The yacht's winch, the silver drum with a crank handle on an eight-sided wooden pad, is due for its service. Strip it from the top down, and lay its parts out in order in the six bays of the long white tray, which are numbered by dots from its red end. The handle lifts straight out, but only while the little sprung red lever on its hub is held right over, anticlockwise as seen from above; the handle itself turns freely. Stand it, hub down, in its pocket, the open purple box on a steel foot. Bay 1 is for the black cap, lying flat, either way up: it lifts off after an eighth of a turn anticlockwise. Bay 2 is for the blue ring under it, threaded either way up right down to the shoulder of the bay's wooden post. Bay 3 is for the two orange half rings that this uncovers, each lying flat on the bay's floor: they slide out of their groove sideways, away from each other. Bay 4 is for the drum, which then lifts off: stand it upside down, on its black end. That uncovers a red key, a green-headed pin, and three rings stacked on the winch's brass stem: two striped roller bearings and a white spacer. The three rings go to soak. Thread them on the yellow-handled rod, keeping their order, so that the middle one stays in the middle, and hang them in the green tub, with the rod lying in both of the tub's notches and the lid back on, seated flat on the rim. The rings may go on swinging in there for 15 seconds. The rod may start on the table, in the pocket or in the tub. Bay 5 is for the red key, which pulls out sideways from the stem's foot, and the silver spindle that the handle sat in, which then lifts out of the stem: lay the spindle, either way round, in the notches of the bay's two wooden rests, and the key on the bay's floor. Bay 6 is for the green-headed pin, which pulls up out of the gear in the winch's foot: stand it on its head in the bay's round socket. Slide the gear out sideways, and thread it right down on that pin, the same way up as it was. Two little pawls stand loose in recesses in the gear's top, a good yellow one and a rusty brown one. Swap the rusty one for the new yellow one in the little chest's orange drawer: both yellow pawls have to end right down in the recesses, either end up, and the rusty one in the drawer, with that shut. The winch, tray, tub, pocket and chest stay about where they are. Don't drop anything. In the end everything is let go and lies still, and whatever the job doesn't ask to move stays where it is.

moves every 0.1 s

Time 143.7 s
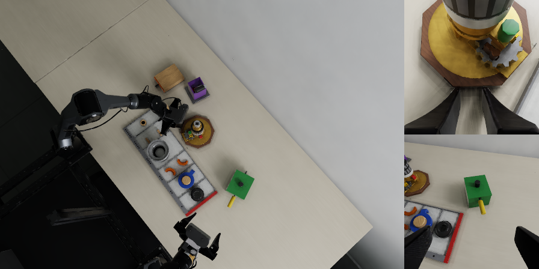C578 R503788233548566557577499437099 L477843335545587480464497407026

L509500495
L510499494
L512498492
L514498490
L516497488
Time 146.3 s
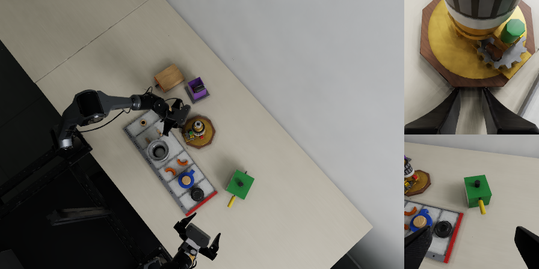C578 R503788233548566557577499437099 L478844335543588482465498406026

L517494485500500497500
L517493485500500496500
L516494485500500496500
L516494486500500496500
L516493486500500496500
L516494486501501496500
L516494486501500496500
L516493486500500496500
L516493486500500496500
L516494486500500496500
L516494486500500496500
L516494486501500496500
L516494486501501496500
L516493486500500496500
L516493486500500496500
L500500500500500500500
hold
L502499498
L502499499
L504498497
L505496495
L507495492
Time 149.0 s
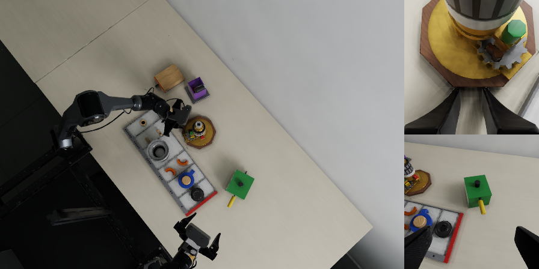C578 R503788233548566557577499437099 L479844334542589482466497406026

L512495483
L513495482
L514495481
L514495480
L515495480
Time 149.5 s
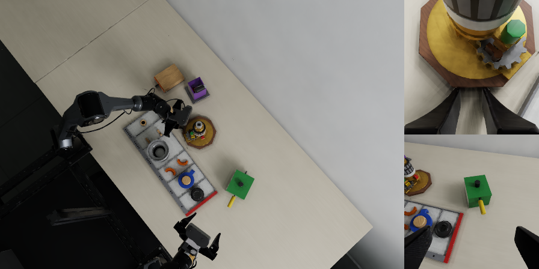C578 R503788233548566557577499437099 L479844334541589482466497406026

L514495480499501497500
L514495481499501497500
L513495482500501497500
L513495482500502497500
L513495481500501497500
L513495482500501497500
L513495482500501497500
L513495482500501497500
L513495481500501497500
L513495482500501497500
L513495482500501497500
L513495482500501497500
L513495482500501497500
L513495482500501497500
L500500500500500500500
hold
L502499498
L502499499
L502499499
L502499499
L502499499
L502499499
L502499499
R509507510496499502491 L498490500502498499500
R518514519492497505491 L494481501503496498500
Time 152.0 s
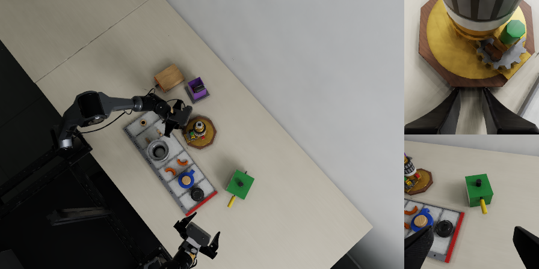C578 R504790235545569557579499438093 L479843333541589483467497406026

R527516526490497506493 L490474502504494498500
R523510519493498503500 L491479503504496498500
R523509520493499503487 L497481502506495496515
R525512524492498504488 L501482500508493494515
R530515528490497505494 L504479498509491492507
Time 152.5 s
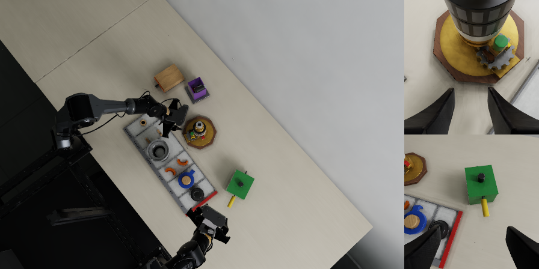C578 R513798244535580548581499442078 L478835333546588492475504403040

R522511520493498503500 L504483499507493494500
R522511520493498504491 L504485501507493492509
R523513523491497505491 L504486501507493490509
R527517527489496507492 L506484501508492488505
R517513518492497505500 L505486501506495491500
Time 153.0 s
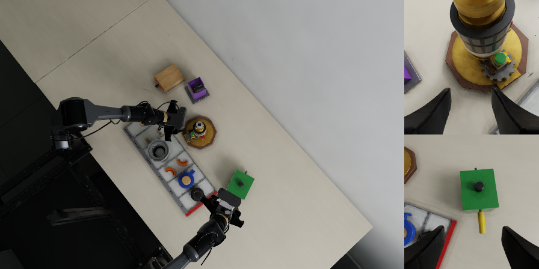C578 R523803253528588539584498445067 L480831332555583504486515402049

R517514518491497506486 L506486500505496489508
R520516522490496507488 L507486499504497487508
R525519527488496508494 L508484498503496484500
R516514517492497506500 L506486499503498487500
R515514516492497506491 L506486497501499487506
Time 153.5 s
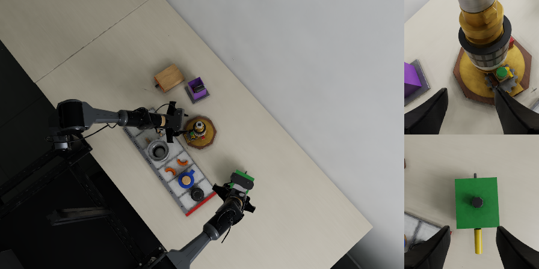C578 R531810262518594529586499449052 L483827332566574511493520402058

R516513517491497505491 L505487495500501487506
R518513519491497506492 L505488493499502487500
R515512516491497505500 L505488492499502488500
R510510511493498504500 L504489493498502490500
R505506505496499503500 L507489494496503486500
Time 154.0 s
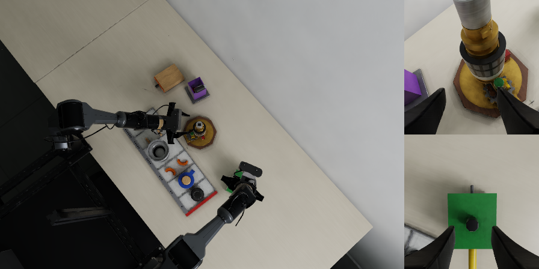C578 R538815269511597520588499453043 L485825330576564509496519402062

R501503502 L510490495494506483500
R500501500 L507492497495505486500
L505497496493506488509
L503499495491506490509
L504500493490507489500
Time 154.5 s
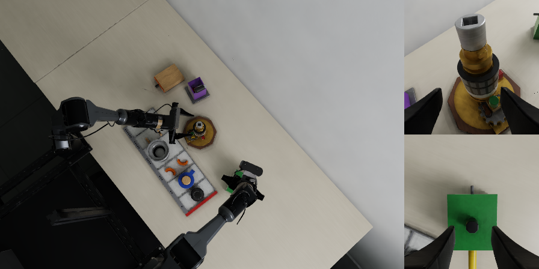C578 R538815269510598519588500453043 L490823328587550498491512401071

L503500491489509489505
L503500490487511488500
L501499492488509491500
L499498494492506494500
L499497496496503497500
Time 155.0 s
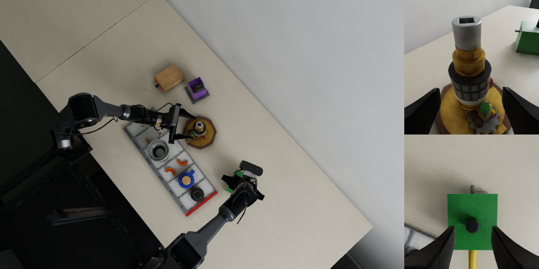C578 R538815269510598519588500453043 L491823326591539484483500402075

L500497498498502498500
L499497499
L499497499
L499498500
hold
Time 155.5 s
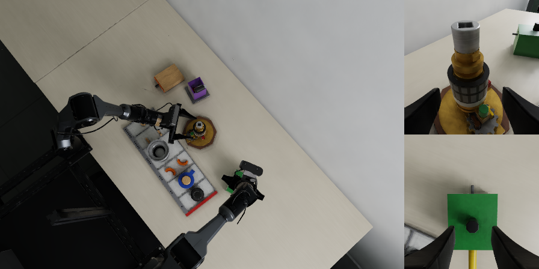C578 R538815269510598519588500453043 L491823326591537482481499402075

hold
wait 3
R500508501
R500514501
R500518501500499500500
R500515501
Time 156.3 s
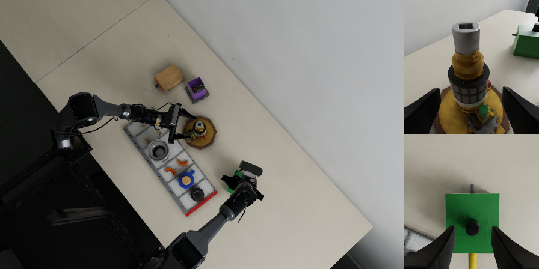C578 R538818269509598518588500453043 L491822326591537482481499402075

R501513501
R501512501
R500512501
R500512501
R500512501
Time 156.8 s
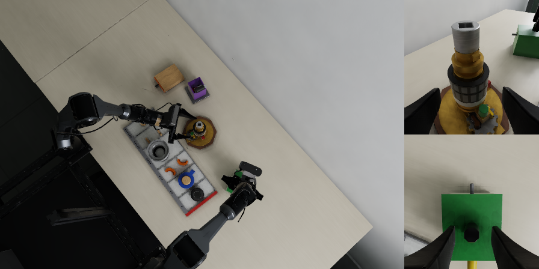C578 R538822269509598518588500453043 L491823326591537482481499402075

R500512501
R500510501
R500507501
R499504501
R499503501
